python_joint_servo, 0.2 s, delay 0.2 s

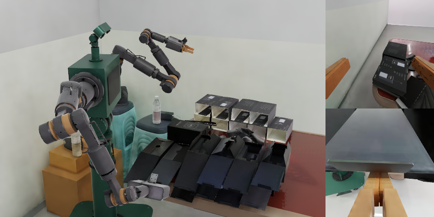R joints -8 15 120 86 15 58 -156, 362 -468 36, 22 88 -43, 97 -24 -1, 0. L joints -151 -95 120 -149 14 143 -17, 457 403 422, 94 -1 -35, -1 -100 -1, 72. Camera 525 -1775 855, -10 93 -34, 99 11 0
right.servo_j([-0.148, 0.254, 2.086, 1.494, 0.270, 1.018, -2.720])
right.gripper.move(0.000)
left.servo_j([-2.629, -1.662, 2.093, -2.606, 0.252, 2.499, -0.294])
left.gripper.move(0.072)

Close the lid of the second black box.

right.servo_j([0.236, 0.151, 2.056, 1.631, -0.072, 0.900, -2.278])
left.servo_j([-2.635, -1.665, 2.099, -2.602, 0.254, 2.502, -0.296])
left.gripper.move(0.071)
